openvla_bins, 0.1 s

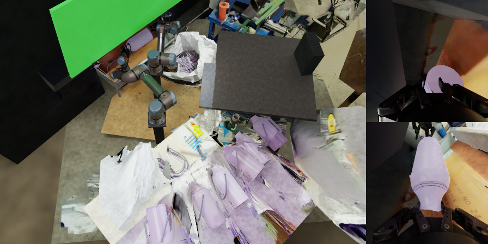R -622 -797 3004, 1 -60 80, 41 73 54, 58. L -347 -1024 3018, -97 10 20, 23 41 88, 48. Camera 2481, 1 -46 -89

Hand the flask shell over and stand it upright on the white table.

128 128 128 128 128 128 50 155 125 128 138 142 129 140
